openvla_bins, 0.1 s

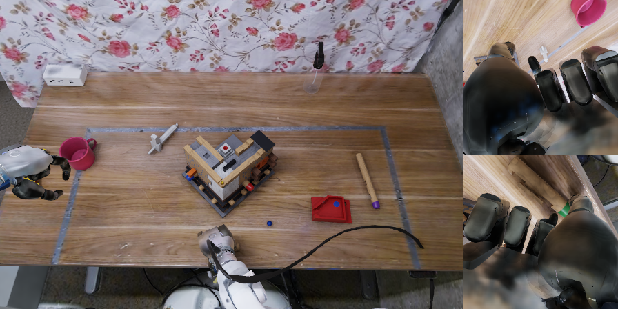R -64 281 1018, -12 50 86, 18 86 -48, 30, tips 1 -151 239, 2 -190 240, 9 -150 145, 31 -152 139, 49 -153 126. L -402 73 839, 25 49 83, 9 -87 48, 27, tips -33 153 226, -31 190 223, -17 159 128, 3 163 122, 21 171 111. Camera 1041, 0 -49 -87

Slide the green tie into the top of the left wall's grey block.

128 128 129 128 128 128 86 128 128 128 128 128 128 128 128 128 128 128 128 128 128 128 128 128 128 128 128 128 81 128 128 128 128 128 128 128 128 128 128 128 128 128 128 128
